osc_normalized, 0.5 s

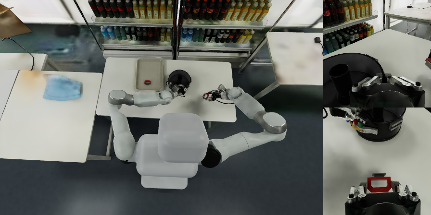R 495 -325 58, 29 47 -84, 86 -51 1, 56. L 575 -171 77, 58 -63 -51, -74 -67 0, 7. Camera -42 17 1303, 32 2 -95, 3 -100 -1

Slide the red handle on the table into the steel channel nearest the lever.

[0.262, 0.299, 0.037, -0.020, 0.024, 0.371, 0.68, 0.000, 0.000, 0.000, 0.000, 0.000, 0.000, 1.00]
